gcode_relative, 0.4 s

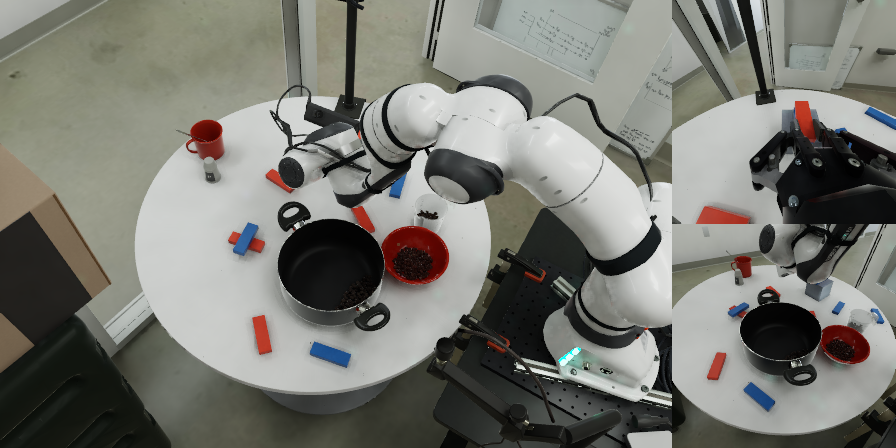R 677 -225 121, 6 -85 -53, -100 -7 -1, 29. Camera 170 679 1243, 30 -48 -82, -85 -53 1

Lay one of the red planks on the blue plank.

G91 G1 X1.1 Y-0.5 Z-7.1 A-0.2 B0.3 C0.0 S0.0
